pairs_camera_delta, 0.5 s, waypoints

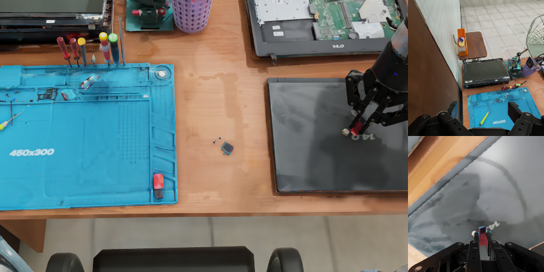R 285 -22 884, -24 65 72, 80 55 -23, 15. L -417 -186 487, 0 -15 99, 99 11 2, 88. Camera 835, 4 -43 -90

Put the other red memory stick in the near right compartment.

R: position x=-99 y=+24 z=-23 rotation rx=-0.4 ry=+22.5 rz=+25.1 grip=-15
